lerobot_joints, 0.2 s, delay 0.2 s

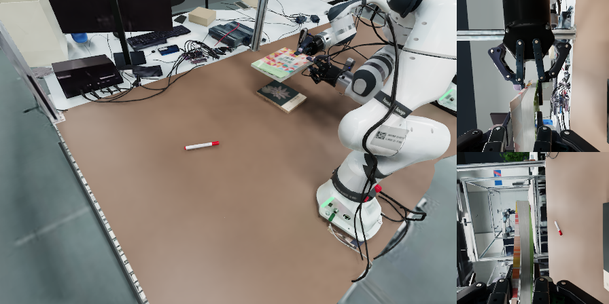R joints 37 59 3 -69 109 121 -40, 563 169 203, -6 100 -5, -5 -6 -100, 24. L joints -47 20 -11 -140 121 98 -71, 489 177 211, 100 2 -1, -1 0 -100, 29. Camera -56 1151 773, 46 -46 -76, -63 -77 8
{"right_j1.pos": 37.2, "right_j2.pos": 59.1, "right_j3.pos": 3.2, "right_j4.pos": -68.9, "right_j5.pos": 109.0, "right_j6.pos": 121.0, "right_j7.pos": -40.1, "right_grip.pos": 28, "left_j1.pos": -46.6, "left_j2.pos": 19.9, "left_j3.pos": -11.1, "left_j4.pos": -140.5, "left_j5.pos": 121.4, "left_j6.pos": 98.5, "left_j7.pos": -70.9, "left_grip.pos": 33}

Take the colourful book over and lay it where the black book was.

{"right_j1.pos": 37.2, "right_j2.pos": 59.1, "right_j3.pos": 3.2, "right_j4.pos": -68.9, "right_j5.pos": 109.0, "right_j6.pos": 121.0, "right_j7.pos": -40.1, "right_grip.pos": 0, "left_j1.pos": -46.6, "left_j2.pos": 19.9, "left_j3.pos": -11.1, "left_j4.pos": -140.5, "left_j5.pos": 121.4, "left_j6.pos": 98.5, "left_j7.pos": -71.1, "left_grip.pos": 57}
